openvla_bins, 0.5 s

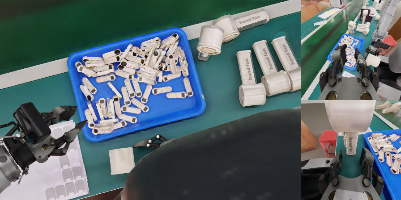R -36 152 968, -97 16 20, -13 -98 15, 57. L -149 37 772, 77 -52 38, 60 79 -13, 21. Camera 1022, 0 -17 -99

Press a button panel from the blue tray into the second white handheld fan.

154 99 122 133 183 124 50 128 128 128 128 128 128 46
